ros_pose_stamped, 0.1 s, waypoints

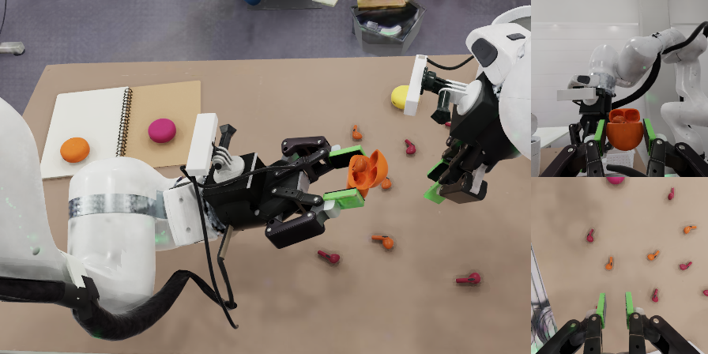R 409 -131 140, 8 36 -93, 97 -23 -1, 28. L 342 -21 241, -9 -90 42, -99 10 1, 49. Camera -12 18 694, 61 10 -78, 7 -99 -8
right_pose: {position: {x: 0.4092, y: -0.1312, z: 0.1399}, orientation: {x: -0.770, y: -0.609, z: -0.146, w: 0.121}}
right_gripper: {position: 0.0279}
left_pose: {position: {x: 0.3420, y: -0.0205, z: 0.2410}, orientation: {x: 0.361, y: -0.397, z: 0.564, w: 0.627}}
left_gripper: {position: 0.0492}

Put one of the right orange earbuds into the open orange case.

right_pose: {position: {x: 0.4148, y: -0.1210, z: 0.1057}, orientation: {x: -0.765, y: -0.596, z: -0.192, w: 0.151}}
right_gripper: {position: 0.0282}
left_pose: {position: {x: 0.3420, y: -0.0206, z: 0.2410}, orientation: {x: 0.361, y: -0.397, z: 0.564, w: 0.628}}
left_gripper: {position: 0.0090}
